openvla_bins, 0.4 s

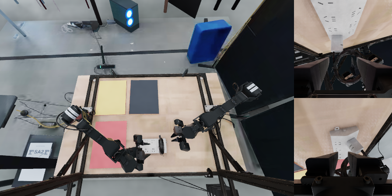R 162 254 790, -60 55 58, 5 75 -65, 20. L 8 308 757, 82 6 57, -4 -99 15, 55. Camera 929, 0 -42 -91

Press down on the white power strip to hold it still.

done
